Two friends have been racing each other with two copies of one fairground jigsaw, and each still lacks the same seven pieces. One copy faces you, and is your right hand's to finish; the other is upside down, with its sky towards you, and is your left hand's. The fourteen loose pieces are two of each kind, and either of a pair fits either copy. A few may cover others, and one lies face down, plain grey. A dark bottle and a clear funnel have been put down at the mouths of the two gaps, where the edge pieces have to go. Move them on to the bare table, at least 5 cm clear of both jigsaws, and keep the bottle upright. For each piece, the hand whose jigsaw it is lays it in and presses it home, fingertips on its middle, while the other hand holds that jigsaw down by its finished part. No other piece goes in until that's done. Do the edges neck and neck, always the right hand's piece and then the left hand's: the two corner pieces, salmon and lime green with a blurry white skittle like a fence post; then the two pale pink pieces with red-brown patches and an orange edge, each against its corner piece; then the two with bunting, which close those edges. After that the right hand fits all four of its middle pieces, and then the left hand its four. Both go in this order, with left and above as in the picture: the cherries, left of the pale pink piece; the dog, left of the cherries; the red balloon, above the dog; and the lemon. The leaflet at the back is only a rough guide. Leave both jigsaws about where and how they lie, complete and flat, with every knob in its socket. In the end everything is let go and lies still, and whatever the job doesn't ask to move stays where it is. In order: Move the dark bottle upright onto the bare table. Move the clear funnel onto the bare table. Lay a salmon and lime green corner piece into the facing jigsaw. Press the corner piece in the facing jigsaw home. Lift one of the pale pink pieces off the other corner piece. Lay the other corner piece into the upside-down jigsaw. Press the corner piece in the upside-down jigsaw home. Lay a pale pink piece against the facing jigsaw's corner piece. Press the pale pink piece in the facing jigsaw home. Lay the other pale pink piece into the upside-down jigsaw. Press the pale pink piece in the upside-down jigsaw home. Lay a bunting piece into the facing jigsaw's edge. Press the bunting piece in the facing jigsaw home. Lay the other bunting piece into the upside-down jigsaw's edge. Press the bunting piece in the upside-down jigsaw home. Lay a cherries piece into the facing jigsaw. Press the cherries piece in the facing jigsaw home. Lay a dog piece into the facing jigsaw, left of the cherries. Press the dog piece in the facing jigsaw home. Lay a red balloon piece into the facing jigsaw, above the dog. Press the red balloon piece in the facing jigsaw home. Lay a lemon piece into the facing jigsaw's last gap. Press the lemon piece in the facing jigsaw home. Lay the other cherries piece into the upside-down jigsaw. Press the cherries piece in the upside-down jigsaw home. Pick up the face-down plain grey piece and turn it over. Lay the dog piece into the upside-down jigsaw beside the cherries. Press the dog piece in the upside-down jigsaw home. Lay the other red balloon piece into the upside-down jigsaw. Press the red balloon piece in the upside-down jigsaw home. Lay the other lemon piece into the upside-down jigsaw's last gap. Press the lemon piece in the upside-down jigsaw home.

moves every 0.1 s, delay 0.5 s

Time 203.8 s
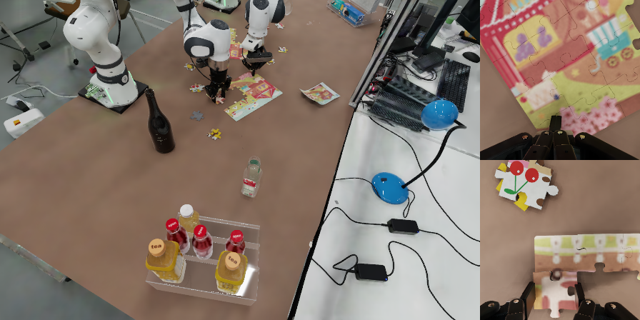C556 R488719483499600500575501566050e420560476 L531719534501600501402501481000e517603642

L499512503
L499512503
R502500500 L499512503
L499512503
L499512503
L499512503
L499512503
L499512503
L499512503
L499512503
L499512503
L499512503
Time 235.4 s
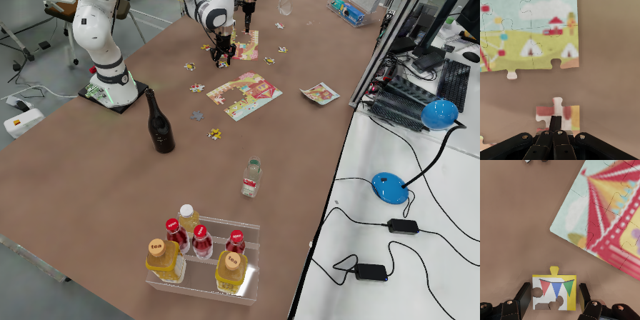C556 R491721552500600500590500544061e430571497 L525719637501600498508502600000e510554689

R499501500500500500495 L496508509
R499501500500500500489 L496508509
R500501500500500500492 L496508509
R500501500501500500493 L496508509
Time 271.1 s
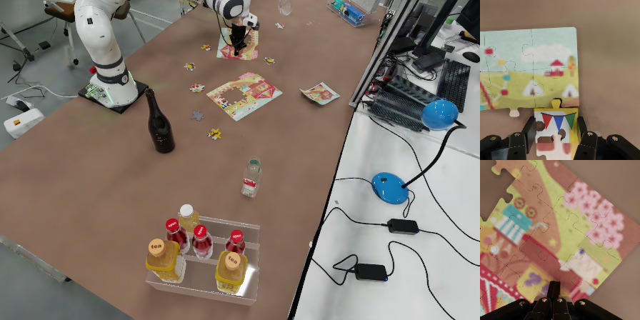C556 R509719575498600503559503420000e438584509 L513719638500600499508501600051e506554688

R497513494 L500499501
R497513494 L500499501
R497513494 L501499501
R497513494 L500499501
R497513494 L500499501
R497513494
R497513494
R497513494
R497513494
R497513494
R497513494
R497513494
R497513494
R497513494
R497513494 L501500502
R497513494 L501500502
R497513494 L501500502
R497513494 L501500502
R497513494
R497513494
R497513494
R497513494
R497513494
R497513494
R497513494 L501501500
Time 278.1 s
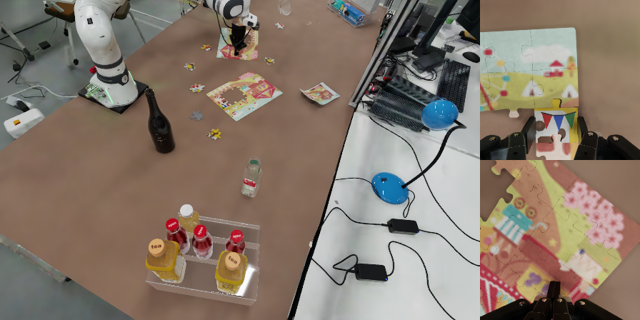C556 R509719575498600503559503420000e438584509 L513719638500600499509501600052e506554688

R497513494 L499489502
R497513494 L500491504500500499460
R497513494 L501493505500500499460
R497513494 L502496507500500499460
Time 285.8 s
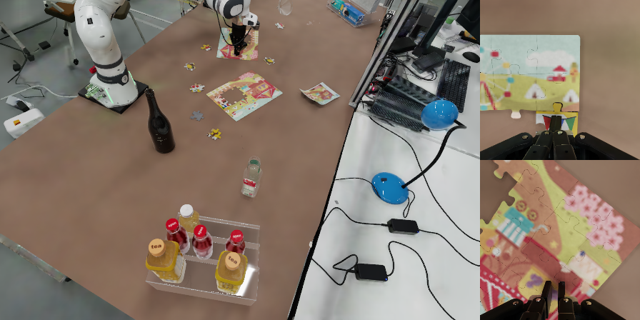C556 R510718576499600503559503419016e437583509 L512718638498600498502502600000e504553690

R436488421500507500515 L513491445502451501500
R435489422500507500506 L512497444502450502500
R436489424500506500500 L512501442502450502500
R437488425500506500500 L513503442502450502500
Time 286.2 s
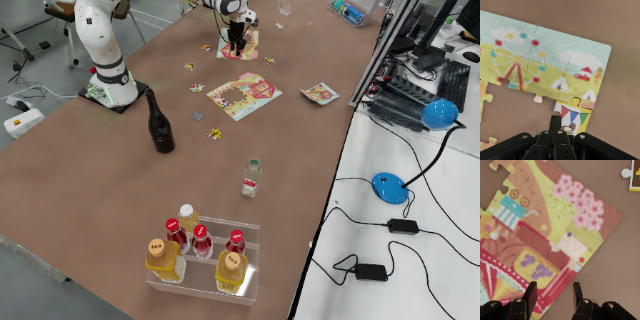C556 R506712567499600501557501418051e432576505 L513711632500600498473502596000e499551694

R439487425501505499500 L511504441502450502500
R440487426501505499500 L510504440503450502500
R442489426500505498500 L510504440503450501500
R443492427500505498500 L511503440503451501500
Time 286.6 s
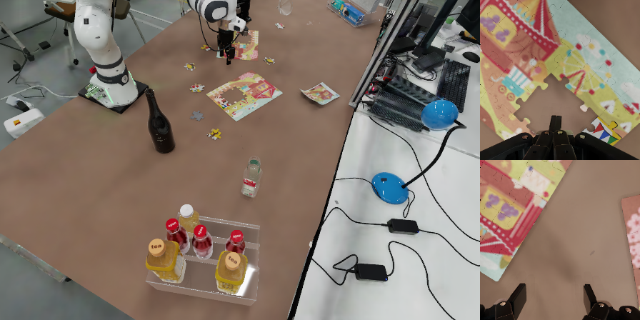C556 R492711546499600500550501413071e423565496 L516707617501600497430503572000e502553691

R449498436500504498500 L512503439503451500500
R456504444500504498500 L512503440502451500500
R470507462500502497500 L512503439502450500500
R482510478 L512502439502450500500
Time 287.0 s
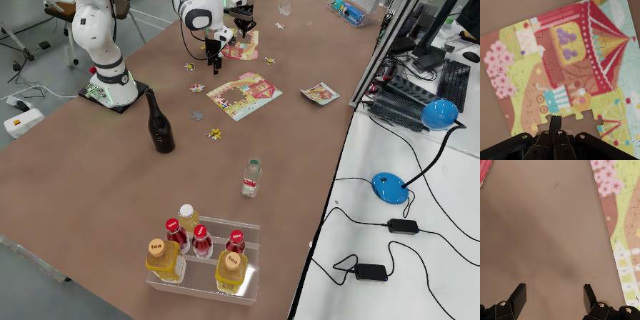C556 R477711525497600501544502410071e411557490 L519707601500600498404501528000e508557681

R491508489 L511502439502450501500
R496508494 L511502438502450501500
R498507495 L510502438502450501500
R499507495 L510502437502449501500
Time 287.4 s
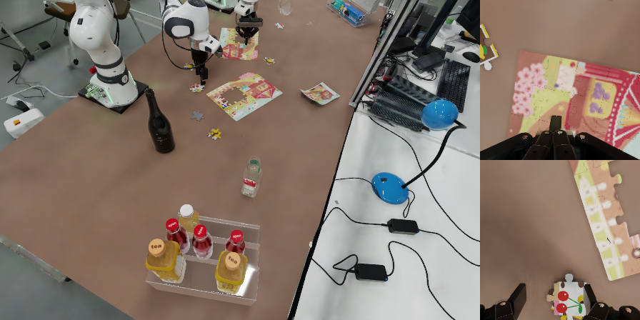C556 R464713507498600501539502408071e403553486 L522707584500600499402500479000e510563672

R499504495 L510502437501449501500
R499502495 L510503436501450501500
R499500496 L510504436501450501500
R500499496 L510506436501451501500
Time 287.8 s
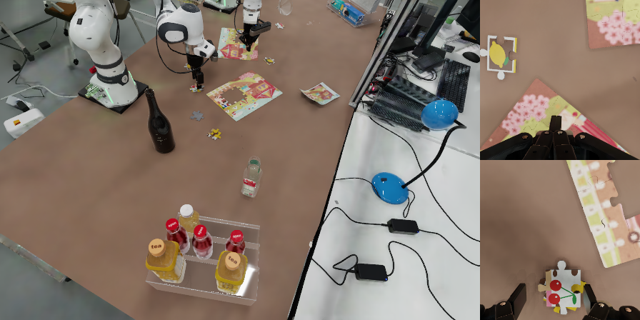C556 R461716504499600501538502407071e403553485 L525708568501600499425500434000e510570662

R500499496 L509509441501456500500
R500499496 L508512446501462500500
R499499497 L506515459501474500500
R498499498 L504516471500484501500
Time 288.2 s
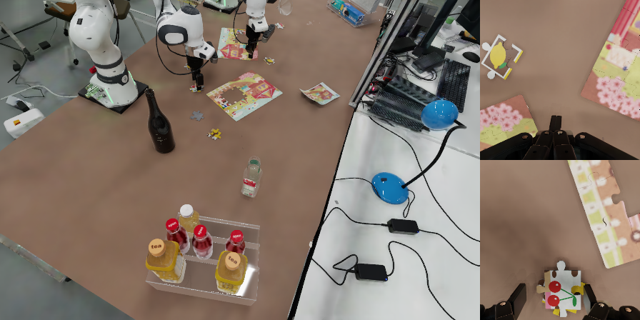C556 R460717504499600502538502407071e405554485 L527708552501600500467500406000e509579653

R498499499 L503514481500492501500
L502510488500495501500
L502505491500497501500
L501502493
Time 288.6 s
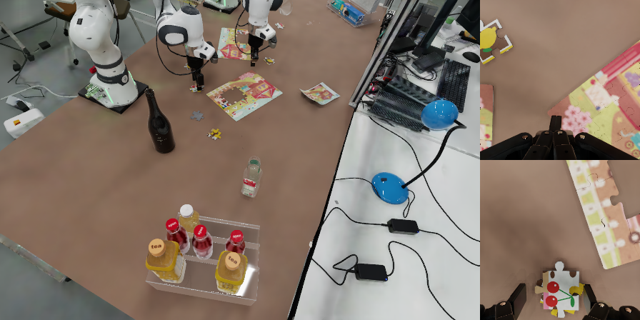C556 R461717503500600501539501408071e405554485 L530710538501600501509501400000e507591644

L501499494
L501498494
L501497494
L501497494
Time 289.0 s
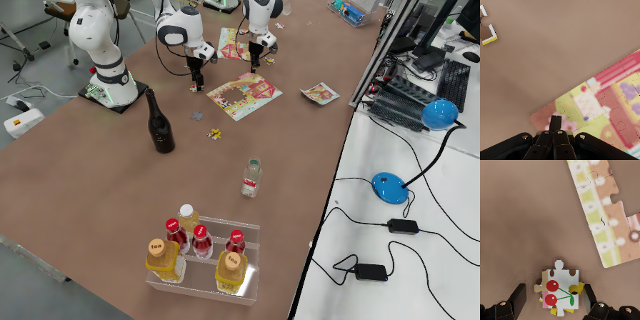C556 R460717503500600501539501408071e405554485 L530716534500600501518501402000e507599641

L501497495
L501497495
L501498496
L500499497
hold
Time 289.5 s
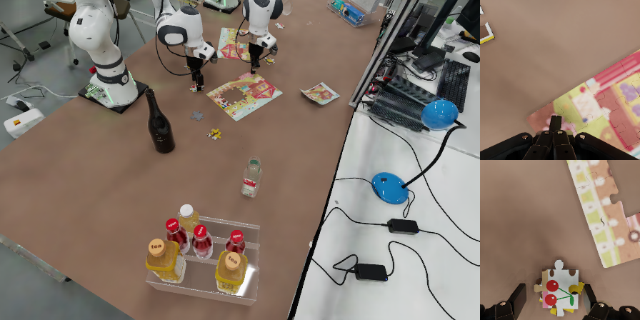C556 R460717503500600501539501408071e405554485 L530716534500600501518501402000e507600640

hold
hold
hold
hold
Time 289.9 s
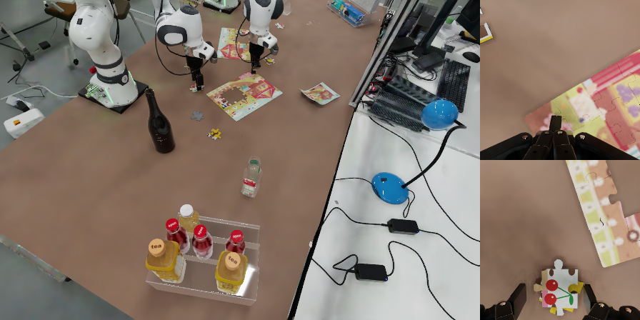C556 R460717503500600501539501408071e405553485 L531716533500600501519501402000e507600640

hold
R499497500
R499493500
R499495500
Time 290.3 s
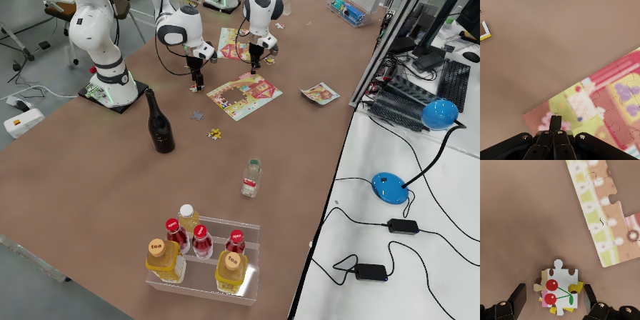C556 R460717503500600501539501408071e405553485 L531716532500600501520501402000e507601640

R498499500
R497502500
R497504501
R498504501
R499504501
R500504501
R500503501
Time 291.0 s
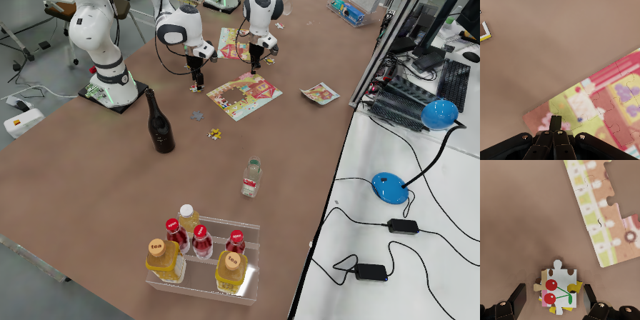C556 R461716503501600501539501408071e404553485 L531716532500600501520501402000e507601639

R500503501
R500503501
R500503501
R500503501
R501503501
R502502502
R503501502
R503500502
R503500501
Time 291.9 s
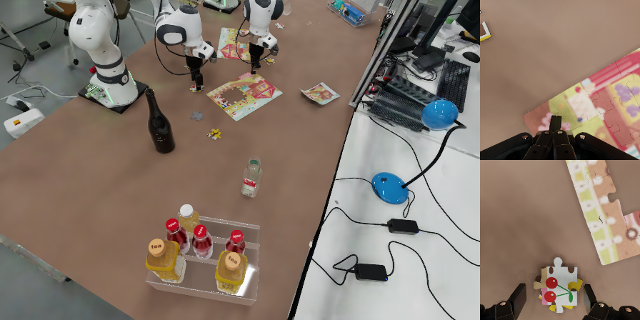C556 R460716503500600501539501408071e404553485 L531716532500600501520501402000e507601639

R502500501
hold
hold
hold
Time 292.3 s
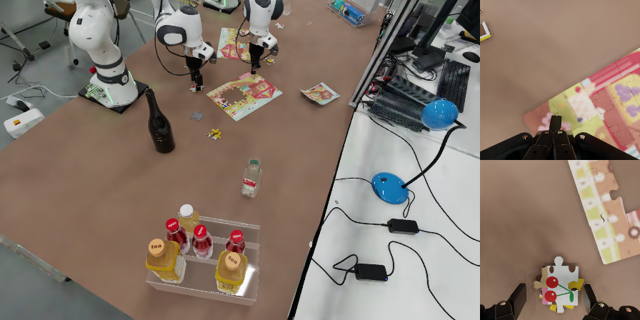C556 R460717503499600501539501408071e405553485 L531716532500600501520501402000e507601639

hold
R500501500
R500503500
R500504500
R500505500
R500505499
R501505499
R501505499
